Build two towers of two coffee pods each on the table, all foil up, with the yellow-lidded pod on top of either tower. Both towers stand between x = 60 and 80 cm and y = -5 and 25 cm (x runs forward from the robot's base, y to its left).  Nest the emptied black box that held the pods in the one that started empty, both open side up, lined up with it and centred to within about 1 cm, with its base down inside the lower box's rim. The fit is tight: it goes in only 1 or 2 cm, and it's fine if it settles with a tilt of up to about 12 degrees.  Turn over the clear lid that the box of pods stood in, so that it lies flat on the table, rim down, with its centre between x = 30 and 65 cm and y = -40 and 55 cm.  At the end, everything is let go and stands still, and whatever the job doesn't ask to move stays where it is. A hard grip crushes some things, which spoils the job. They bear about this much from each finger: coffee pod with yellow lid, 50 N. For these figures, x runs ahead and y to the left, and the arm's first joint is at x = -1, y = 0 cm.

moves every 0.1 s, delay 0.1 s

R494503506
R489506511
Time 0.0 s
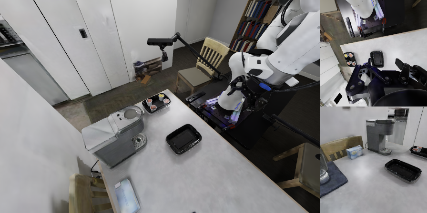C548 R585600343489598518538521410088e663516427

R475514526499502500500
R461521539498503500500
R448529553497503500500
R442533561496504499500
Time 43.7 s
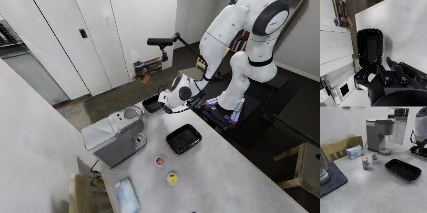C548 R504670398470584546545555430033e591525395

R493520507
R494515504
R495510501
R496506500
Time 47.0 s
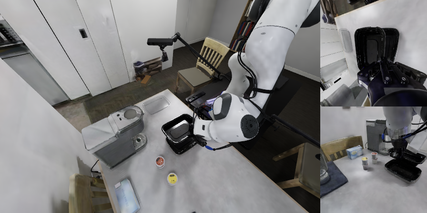C548 R542653328471588536548547426008e610519384

R516524486504503497492
R510518497504503497492
R507510501504503498492
R506502501503502498492
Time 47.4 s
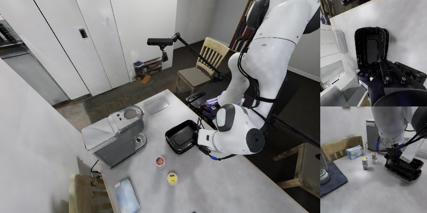C548 R546659323473589537548546426008e607523378

R505498502503501499492
R506496503503501499492
R507497504503501499492
R507497504503501499492
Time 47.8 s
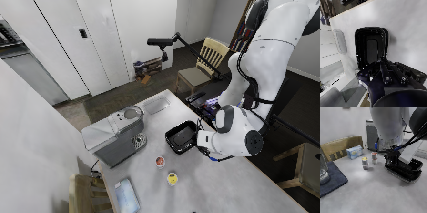C548 R546660322473589538548547426008e606524378

R506498502
R504498502
R501498501
R499499502
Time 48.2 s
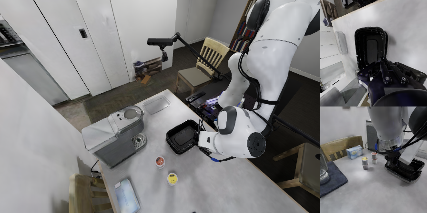C548 R547660323474588540548548426008e607524377

R499499502
hold
hold
hold
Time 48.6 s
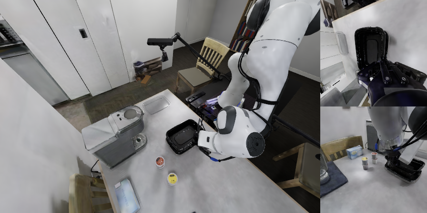C548 R547660323474588540547548426008e607524377

hold
R501503501
R501508501501499499492
R501513501
R501517501
R500520501
R499520500
R498518498
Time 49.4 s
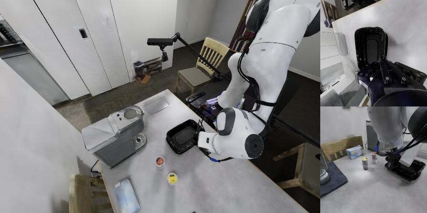C548 R548662324475587542548549427008e606525376

R496517496
R496515494
R495514493
R494512493497499502492
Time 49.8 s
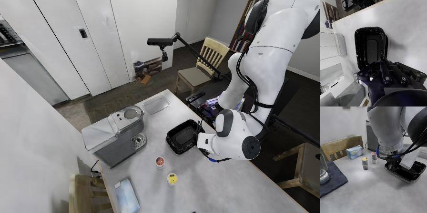C548 R549665325476587543548549427008e605526375

R494511493497499502492
R494510493498499502492
R494509493498499502492
R494509493498499502492
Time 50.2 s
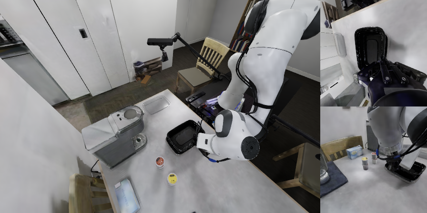C548 R549665325477587543549549427008e605526374

R494509493498499502492
R495508495
R497506496
R498503498
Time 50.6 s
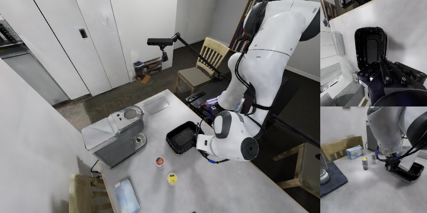C548 R548667324475587542549548427008e604527374

hold
hold
hold
hold
R501500500499500500524
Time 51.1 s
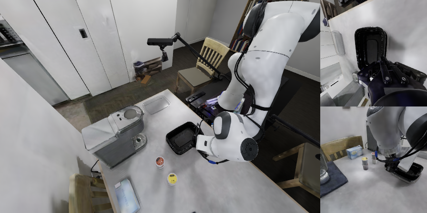C548 R547668323475587541548548427008e604527373

R501500501500500500524
R503492497500500500520
R505484495500500500511
R506470493
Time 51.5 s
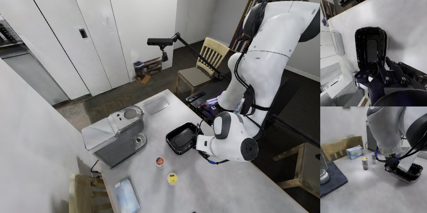C548 R547668323474588541548548427028e604527373

R508457494
R499454515
R491456535
R479468562502500496500
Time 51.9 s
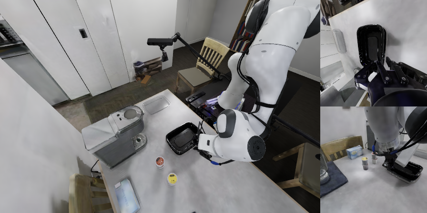C548 R545660320472588539547548426029e606525376

R471479583501500495500
R466487593500500495500
R465491594498498496500
R465492591498497497500
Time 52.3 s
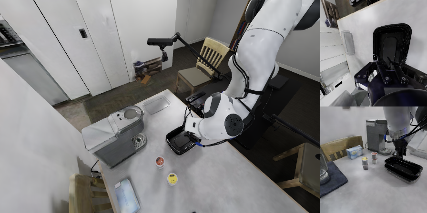C548 R533655340475588540546547425029e607520385

R467493588498496497500
R467492585498496497500
R466492584497496497500
R465495582497496497500
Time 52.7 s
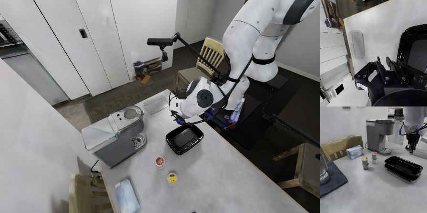C548 R519655367476589538546545424029e605518394

R465498581498496497500
R473512565498496498500
R480525549499497498500
R489544530499497497500
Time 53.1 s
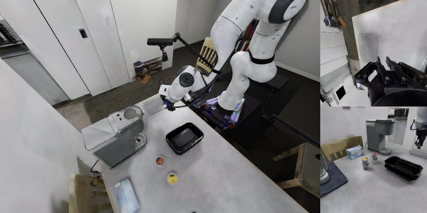C548 R507656391476590536547543423029e601518400

R493556519500497497500
R492551513500497498500
R489541511
R489524507
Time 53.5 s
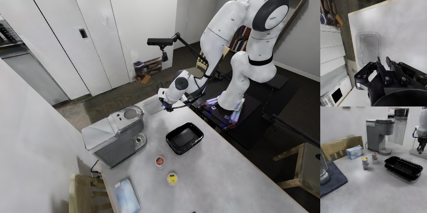C548 R506670397478591534550541423029e592523399

R490510505
R492501503
R494497502
R495496502
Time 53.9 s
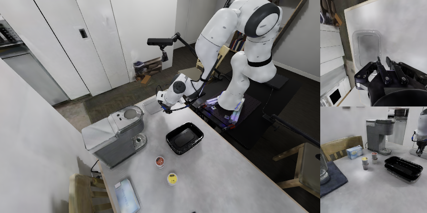C548 R504675398478591534550541424029e587527397

R497497503
R499498503
R500499502
hold
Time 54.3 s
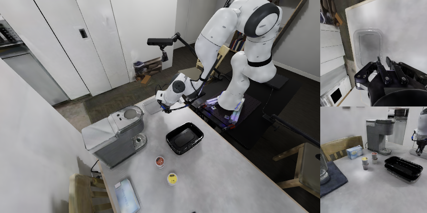C548 R503675399477591534550541424029e587527398

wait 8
R498508501
R495517503
R493522506
R492527507
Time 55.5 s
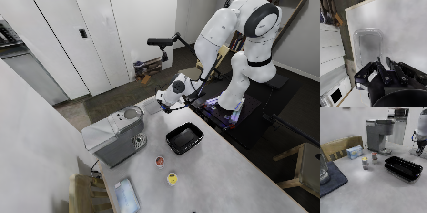C548 R503676399477591535550541424029e587528397

R492522506
R492516505
R493510503
R494506502
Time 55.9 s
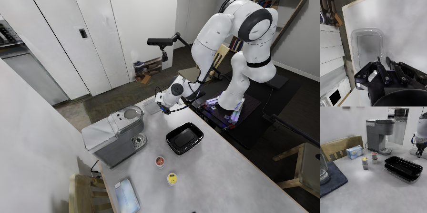C548 R502681400478591535550541424029e583530397

R495505501
R495505501
R496505502500500500471
R498504501500500500471
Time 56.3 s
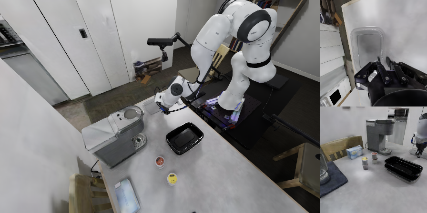C548 R501681401478591534550541424028e583531396

R499503500500500500474
R500501499500500500484
R500491501500500500489
R500482502500500500489
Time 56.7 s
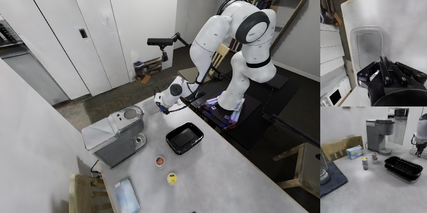C548 R501682401477591534550541424011e582532396

R501459504498499498489
R503438506496499497490
R512409504492499493490
R525389501489498489490
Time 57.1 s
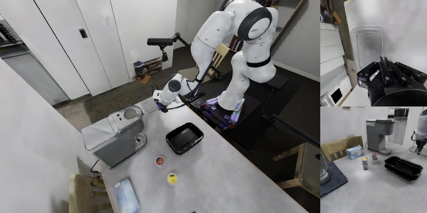C548 R497674401477592531549539422011e586528399

R544382488486497485490
R558383475483495484490
R574402452480494482490
R583422435478493481490
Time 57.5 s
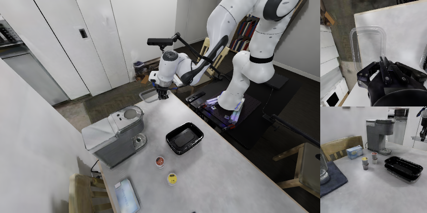C548 R501642397487598518551522417011e606516407

R588451420476492480490
R589472410474492480490
R588488405473492479490
R587495405472493479490
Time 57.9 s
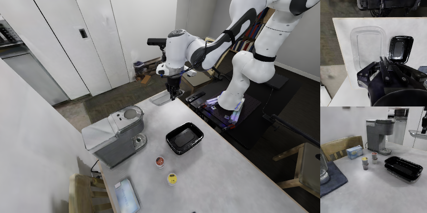C548 R521626373505600493555492417011e623511409

R585497405471493478490
R584495405470493479490
R582493405469493478490
R581493405470493478490
